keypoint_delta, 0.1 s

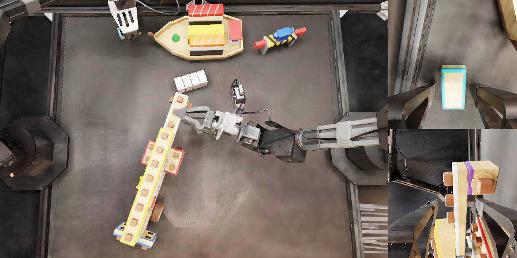R -33 563 109, -95 0 32, 0 100 -1, 50. L -194 678 397, 0 100 1, 32 0 -95, 46. Camera 697, 0 99 13, 100 0 0

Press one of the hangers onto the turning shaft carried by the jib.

R497499501501495499500504500 L500501499499500505502500496
